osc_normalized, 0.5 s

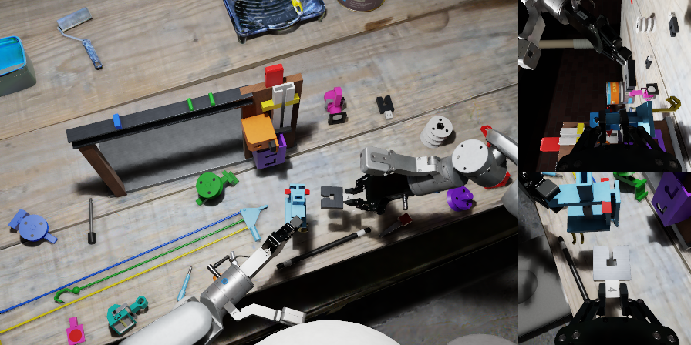R 373 -250 155, 26 65 -72, 93 -38 -1, 16. L 348 -114 179, 44 -90 1, 2 0 -100, 16. Camera 119 34 1067, 37 -12 -92, -31 -95 0

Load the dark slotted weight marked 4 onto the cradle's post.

[-0.099, 0.113, 0.083, -0.001, 0.002, 0.009, 1.00, -0.008, 0.000, -0.007, 0.000, 0.000, 0.000, 1.00]
